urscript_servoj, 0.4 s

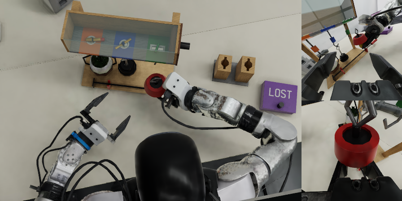R joints -49 -59 50 -19 66 25 -2, 301 -27 72, 51 67 -54, 80 -60 2, 26. L joints 1 59 -16 -16 -26 -26 -17, 253 92 125, 64 -77 -4, -72 -57 -40, 79. Camera -5 42 1085, 27 -4 -96, -16 -99 0
servoj([-0.8496, -1.0278, 0.8746, -0.3310, 1.1539, 0.4364, -0.0268]) # right
rq_move(173) # right
servoj([0.0207, 1.0337, -0.2730, -0.2875, -0.4534, -0.4527, -0.2996]) # left
rq_move(2) # left

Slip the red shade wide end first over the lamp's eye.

servoj([-0.7819, -0.8182, 0.8556, -0.3076, 1.2011, 0.4199, -0.4848]) # right
rq_move(255) # right
servoj([0.1900, 1.0371, -0.2228, -0.5851, -0.4377, -0.1370, 0.0776]) # left
rq_move(0) # left
